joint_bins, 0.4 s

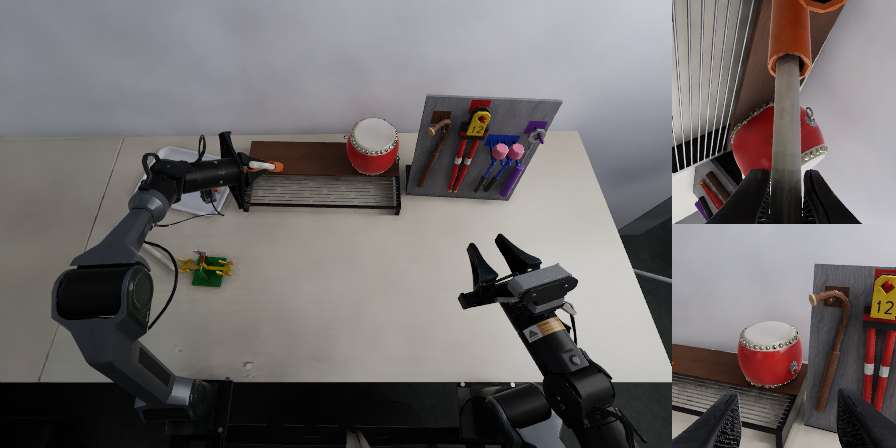R joints 18 29 -23 8 7 -7, 230 -232 314, 94 30 -14, 31 -95 0, 44. L joints 4 108 -75 -68 43 -43, 480 199 192, 57 -58 -58, 80 23 55, 13. Camera 0 0 850, 45 3 -89, 2 -100 -2

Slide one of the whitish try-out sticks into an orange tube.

128 128 128 128 128 128 117 128 134 126 124 126 133 0
